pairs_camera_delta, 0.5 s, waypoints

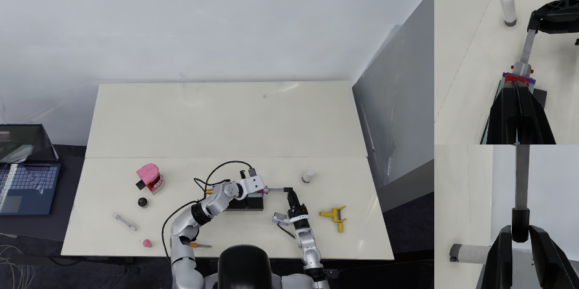R 259 168 1060, -20 -86 47, -10 -46 -88, 16. L 139 148 1034, 72 2 70, 28 91 -30, 0. Camera 1138, -1 -45 -89

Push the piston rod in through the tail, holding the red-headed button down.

R: position x=-28 y=+2 z=+2 rotation rx=+0.3 ry=-1.0 rz=-2.9 grip=-16 | L: position x=-2 y=+3 z=+3 rotation rx=-0.9 ry=-0.7 rz=-0.1
